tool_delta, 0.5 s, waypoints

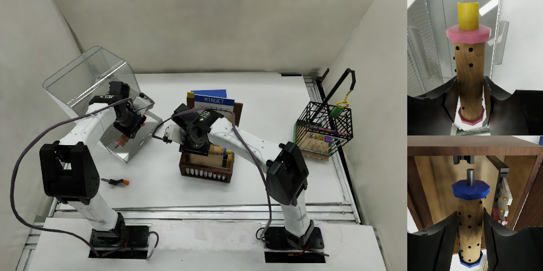R -12 754 375, -19 96 20, 14 -18 97, 34. L -301 768 457, 4 95 32, 82 15 -56, 32. Camera 882, -1 87 50, 100 1 0

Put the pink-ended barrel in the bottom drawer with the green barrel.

R504495518500498503466 L483499541499497504468
